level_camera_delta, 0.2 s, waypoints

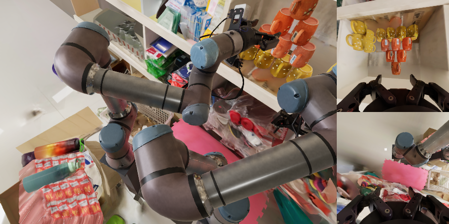R 420 646 339, -1 100 0, -88 0 48, 88. L 341 420 637, 81 10 58, -58 0 81, 88. Camera 1723, 0 82 57, 100 0 0

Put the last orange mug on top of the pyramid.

done
